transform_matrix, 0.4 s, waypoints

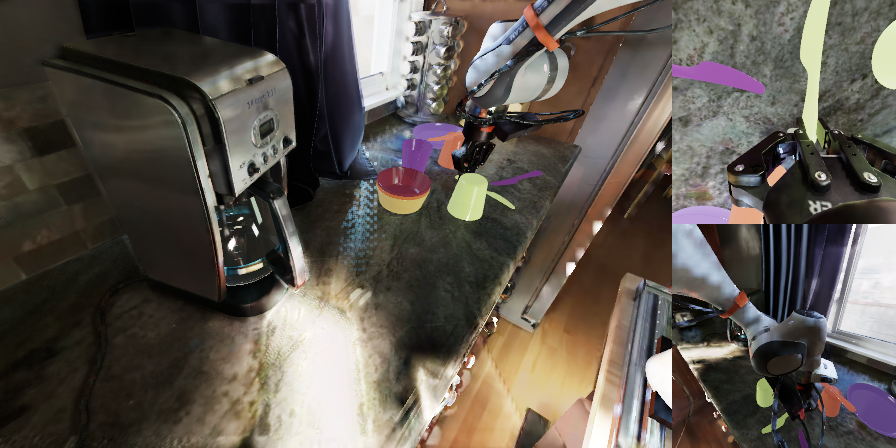R 495 -232 15, 1 0 -100, 27 96 0, 21. Camera 258 541 428, 52 -60 -61, -75 -67 1
matrix: -0.964 0.267 0.006 0.495 0.267 0.964 -0.003 -0.232 -0.007 -0.002 -1.000 0.015; gripper: 0.021

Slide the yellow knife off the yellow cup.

matrix: -0.966 0.258 -0.003 0.493 0.258 0.966 0.000 -0.232 0.003 -0.001 -1.000 0.016; gripper: 0.044
